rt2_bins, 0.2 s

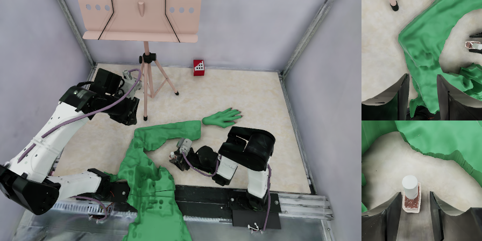R 166 29 25, 37 89 -27, 92 -38 0, 39. L 233 195 225, 46 -32 -83, -45 -89 10, 38. Camera -157 -11 860, 52 2 -85, 6 -100 1

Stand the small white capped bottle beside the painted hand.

0 128 128 128 128 128 128 147 128 128 128 128 128 128 147
